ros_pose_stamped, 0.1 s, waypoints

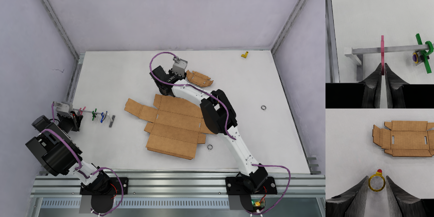R 508 -33 50, 77 -44 -46, -49 -87 2, 26. L 311 451 54, 91 -24 -33, -25 -97 2, 3. Camera -167 21 946, 50 4 -87, 0 -100 -4
right_pose: {position: {x: 0.5077, y: -0.0329, z: 0.0496}, orientation: {x: 0.828, y: -0.213, z: 0.500, w: 0.138}}
right_gripper: {position: 0.0264}
left_pose: {position: {x: 0.3113, y: 0.4514, z: 0.0541}, orientation: {x: 0.809, y: -0.099, z: 0.573, w: 0.081}}
left_gripper: {position: 0.0033}

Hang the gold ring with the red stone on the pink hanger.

right_pose: {position: {x: 0.5075, y: -0.0331, z: 0.0502}, orientation: {x: 0.828, y: -0.213, z: 0.500, w: 0.139}}
right_gripper: {position: 0.0000}
left_pose: {position: {x: 0.3111, y: 0.4537, z: 0.0546}, orientation: {x: 0.808, y: -0.097, z: 0.577, w: 0.070}}
left_gripper: {position: 0.0000}
